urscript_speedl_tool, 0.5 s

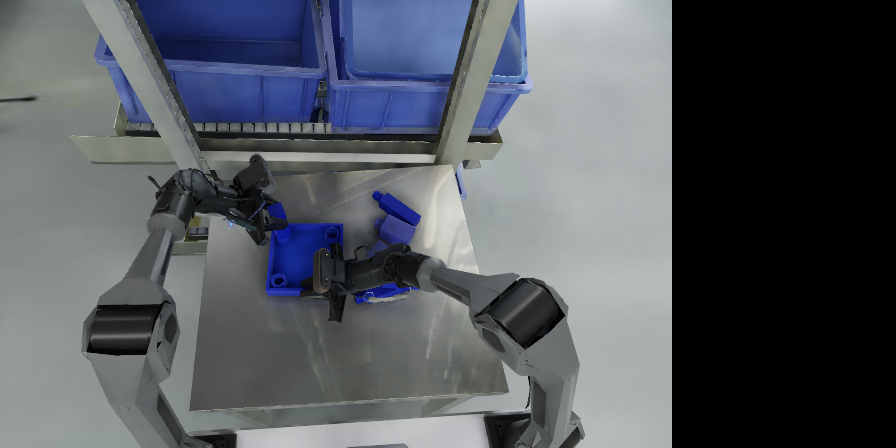R -75 820 308, -81 58 1, -2 0 -100, 6. L -136 742 441, 59 77 25, -38 0 92, 31. Camera 849, -2 87 49, 100 2 0

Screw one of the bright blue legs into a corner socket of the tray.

speedl(in_tool([0.000, 0.000, 0.000, 0.00, 0.00, 0.00]), a=5) # right
rq_move(255) # right
speedl(in_tool([-0.005, 0.005, -0.017, -0.29, 0.04, -0.37]), a=5) # left
rq_move(70) # left
